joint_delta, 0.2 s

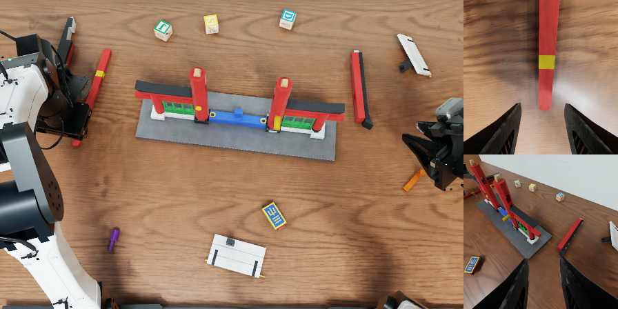R joints -32 73 54 -42 -57 -57, 308 -277 220, 67 56 -49, 64 -77 1, 34. L joints 14 120 86 -55 -1 27, 379 360 39, 2 2 -100, -19 -98 -3, 50. Camera 31 37 885, 33 -1 -94, 1 -100 1

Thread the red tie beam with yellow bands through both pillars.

R500500499498502502501 L501505471522502501501
